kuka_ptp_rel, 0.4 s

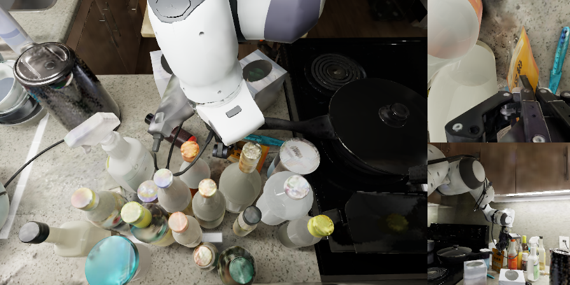R joints 2 38 -9 -84 21 120 -89, 713 -12 134, 0 21 -98, -96 26 5, 2. Camera 936 -54 592, -45 0 -90, 0 100 0

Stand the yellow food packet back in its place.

PTP_REL {A1 -0.12, A2 -0.03, A3 0.12, A4 -0.11, A5 0.02, A6 0.00, A7 -0.16}
GRIP(15.5)
